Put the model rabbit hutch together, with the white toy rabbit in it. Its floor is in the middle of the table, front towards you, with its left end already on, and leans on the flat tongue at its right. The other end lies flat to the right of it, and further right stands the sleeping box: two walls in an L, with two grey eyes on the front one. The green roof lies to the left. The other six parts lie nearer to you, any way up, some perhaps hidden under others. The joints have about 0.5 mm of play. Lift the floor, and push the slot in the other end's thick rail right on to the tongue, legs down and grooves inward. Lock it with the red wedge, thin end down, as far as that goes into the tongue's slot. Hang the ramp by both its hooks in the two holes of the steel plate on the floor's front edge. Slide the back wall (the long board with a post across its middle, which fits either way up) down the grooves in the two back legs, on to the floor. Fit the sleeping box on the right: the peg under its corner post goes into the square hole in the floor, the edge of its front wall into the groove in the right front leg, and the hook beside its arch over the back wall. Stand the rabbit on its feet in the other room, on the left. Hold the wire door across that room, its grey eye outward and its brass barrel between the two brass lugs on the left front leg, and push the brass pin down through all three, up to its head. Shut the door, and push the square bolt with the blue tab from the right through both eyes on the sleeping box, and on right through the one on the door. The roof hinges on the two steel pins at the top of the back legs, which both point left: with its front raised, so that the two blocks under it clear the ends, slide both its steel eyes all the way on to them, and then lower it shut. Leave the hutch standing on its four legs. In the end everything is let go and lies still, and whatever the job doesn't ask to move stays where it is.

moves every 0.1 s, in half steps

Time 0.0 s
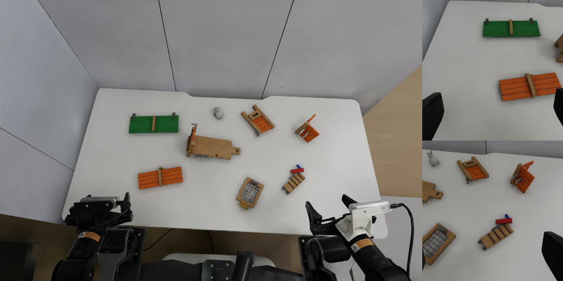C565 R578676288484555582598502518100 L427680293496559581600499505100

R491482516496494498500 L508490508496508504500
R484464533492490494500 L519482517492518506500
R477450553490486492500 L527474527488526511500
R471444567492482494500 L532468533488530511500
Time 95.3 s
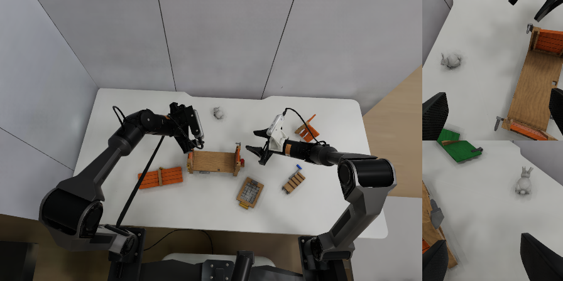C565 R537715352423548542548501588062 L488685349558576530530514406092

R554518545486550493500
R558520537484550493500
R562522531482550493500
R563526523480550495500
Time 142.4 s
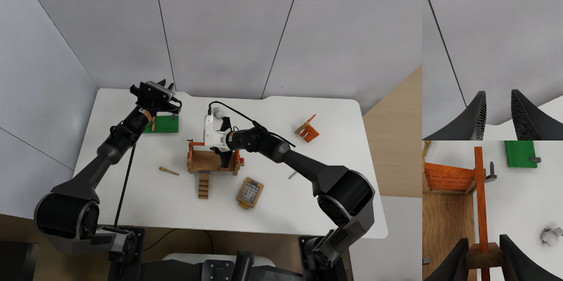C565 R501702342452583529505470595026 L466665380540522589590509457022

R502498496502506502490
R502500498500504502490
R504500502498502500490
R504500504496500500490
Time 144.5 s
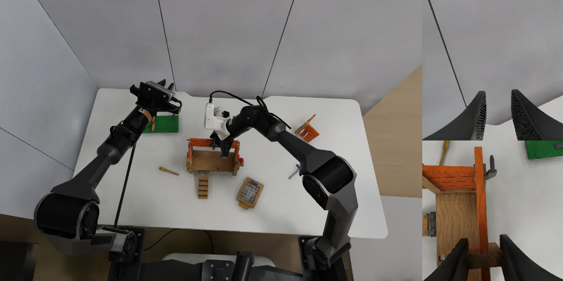C565 R500705346450586504506499600026 L466665380540522589590509457022

R502492500
R502492500
R502492500
R502492500
R502492500
R502492500
R502494500
R500494500
R500494500
R500496500
R500496500
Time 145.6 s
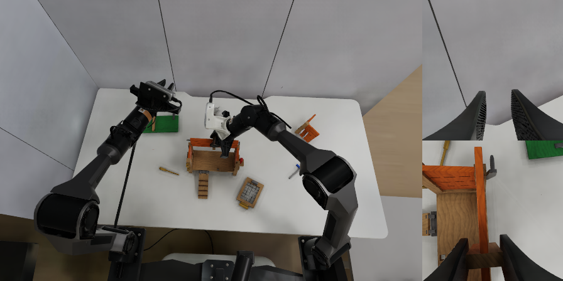C565 R501704346450586503506500600026 L466665380540522589590509457022

hold
hold
hold
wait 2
R500506500500498500508
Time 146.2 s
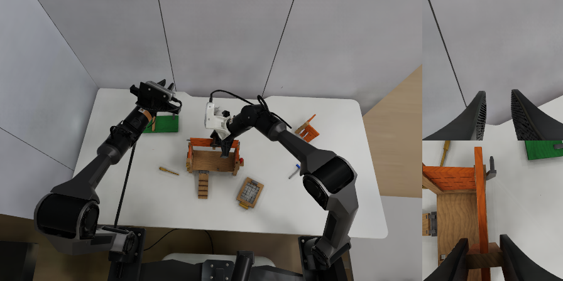C565 R501704346450586504506499600026 L466665380540522589590509457022

R500512502
R500524502
R500534502
R500542502
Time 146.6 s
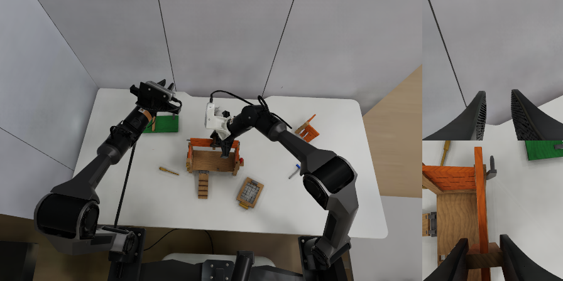C565 R501705346449586504506499600026 L466665380540522589590509457022

R498550502
R498552502
R500552502
R500552502
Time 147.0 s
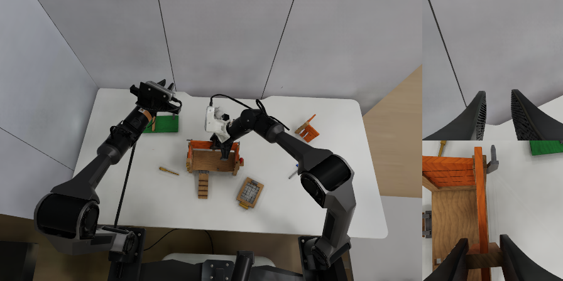C565 R500710346449586504506499600026 L466665380540522589590509457022

R500550502
R500542502
R500536502
R500534502
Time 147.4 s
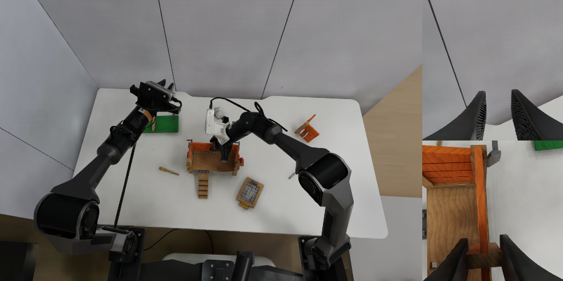C565 R500714346449586503506500600026 L466665380540522589590509457022

R500536502
R502536502
R502534502
R502532502
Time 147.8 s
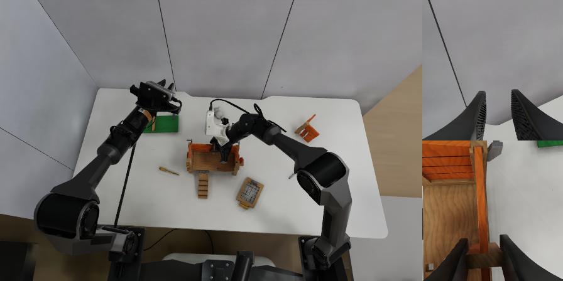C565 R500717346449586503506500600026 L466665380540522589590509457022

R500528502
R500524502
R502520500
R502518500
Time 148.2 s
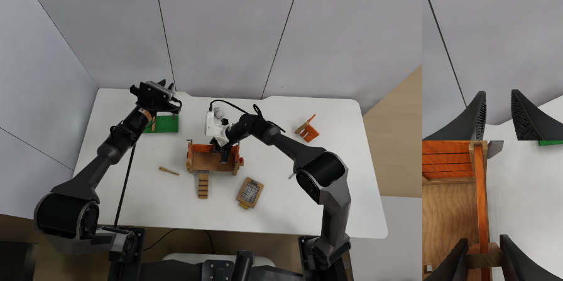C565 R500718346449586503506500600026 L466665380540522589590509457022

R502518500
R500516500
R502514500
R502512500
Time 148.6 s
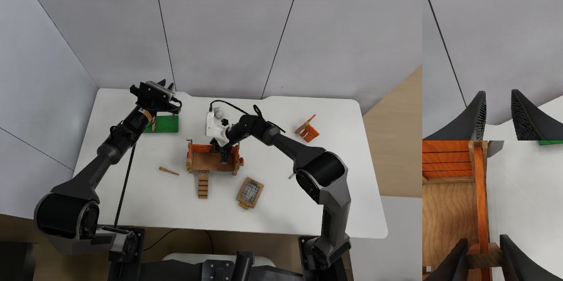C565 R500718346449586503506499600026 L466665380540522589590509457022

R502510502
R502510500
R500508500
hold
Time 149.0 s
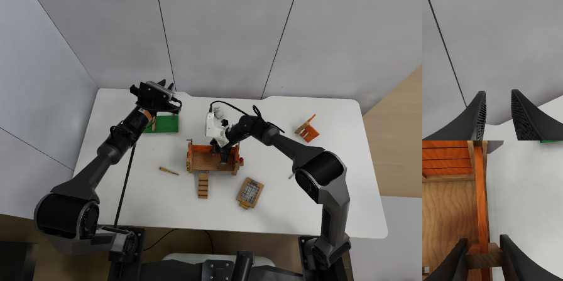C565 R500719346449586503506500600026 L466665380540522589590509457022

hold
hold
R502500500500500500514
R502500500500500500513
R502498500498500500507
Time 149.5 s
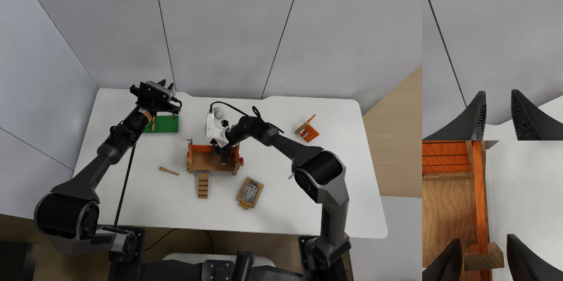C565 R501721346449586504506500600038 L466665380540522589590509457022

R500492498
R498490498
R498492498
R510462500
R520434501502500500500
R539430516498514500500
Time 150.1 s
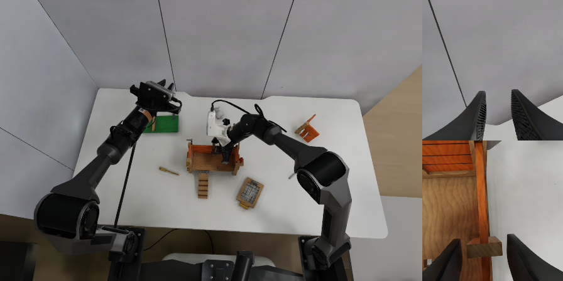C565 R503716346450586503506500600038 L466665380540522589590509457022

R550436532494528500500
R558458541488540501500
R560474545486546501500
R560480543486546501500
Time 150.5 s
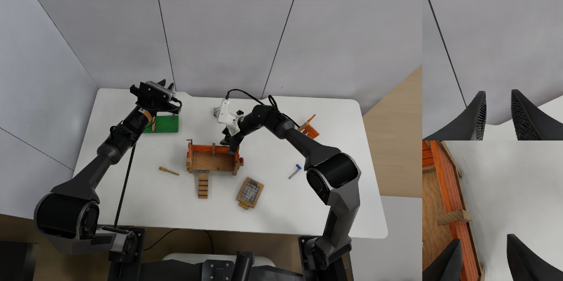C565 R512711353452587508527506596038 L466665380540522589590509457022

R560480543486546501500
R560478541486546501500
R560478541488548501500
R562480539488548501500
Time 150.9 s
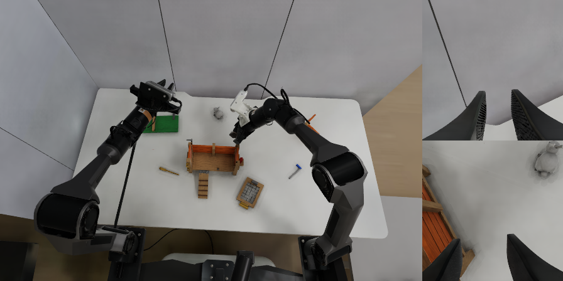C565 R522710359455588513552513585038 L466665380540522589590509457022

R562480537488548503500
R564480537488546503500
R566480535490546502500
R568482533490548502500
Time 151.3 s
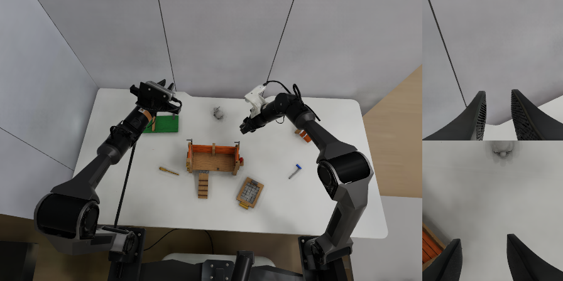C565 R533708365459590518572519567038 L466665380540522589590509457022

R568484531490548502500
R568488531490548500500
R569490529490546500500
R569492527490548500500
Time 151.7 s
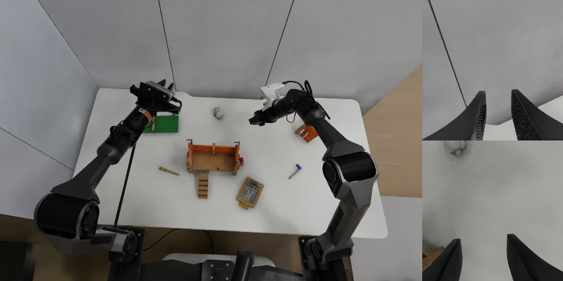C565 R543708370464591522586522546038 L466665380540522589590509457022

R571496525490548500500
R571500523490548498500
R573504523490548498500
R573508521490548498500
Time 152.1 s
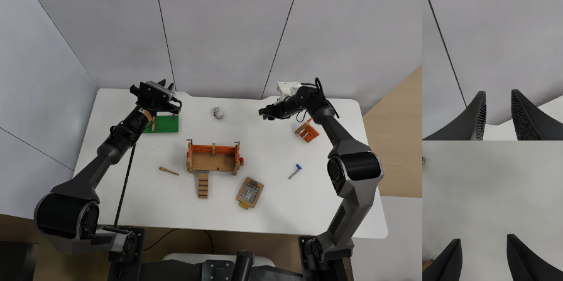C565 R556708374472592526596524517038 L466665380540522589590509457022

R575512518488548499500
R575514516488548499500
R575514514490548498500
R577514512490548498500
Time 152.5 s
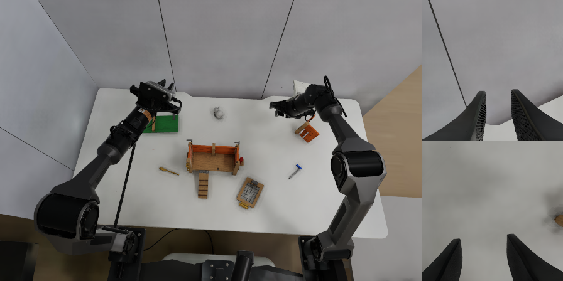C565 R568710377481594527597523489038 L466665380540522589590509457022

R577514510492548498500
R578512508492548498500
R578512506492548498500
R578510506494548498500
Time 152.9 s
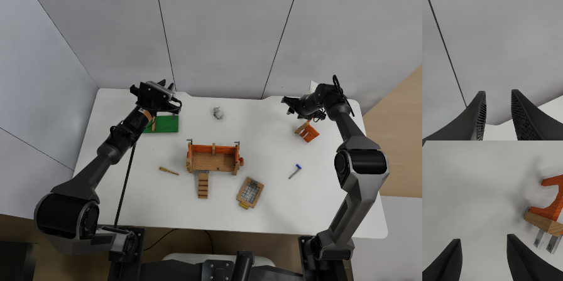C565 R581712378489596527590521463038 L466665380540522589590509457022

R578510504494548498500
R574510502496546498500
R566510501496542496500
R554508499496534498500
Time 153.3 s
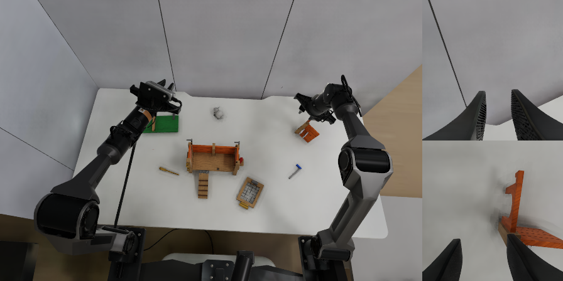C565 R592713379496596526580519443038 L466665380540522589590509457022

R532504500498520498500
R522510501498514498500
R518516501500512498500
R518520503500510498500
